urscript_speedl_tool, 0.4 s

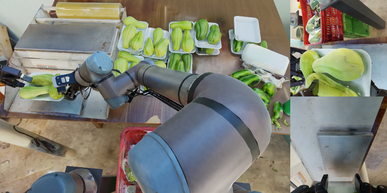R -378 621 349, -72 69 7, -9 0 -100, 53. L -538 590 366, 72 69 -7, -69 72 7, 87. Camera 752, -4 89 44, 100 5 0

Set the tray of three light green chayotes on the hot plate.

speedl(in_tool([0.039, 0.018, 0.041, 0.00, 0.00, 0.00]), a=5) # right
rq_move(102) # right
speedl(in_tool([0.019, 0.043, 0.036, 0.00, 0.00, 0.00]), a=5) # left
rq_move(1) # left
